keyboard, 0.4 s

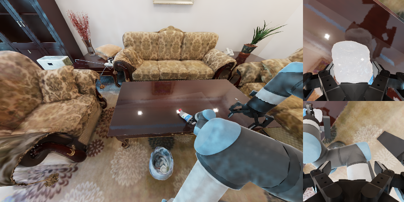R 479 420 250, -14 98 -13, 68 0 -73, 85. L 393 747 466, 0 91 42, -80 25 -54, 70. Camera 1285, 1 72 69, 100 -1 0

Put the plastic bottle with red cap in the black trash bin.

R> x1 L> a5 r35 s10 x40
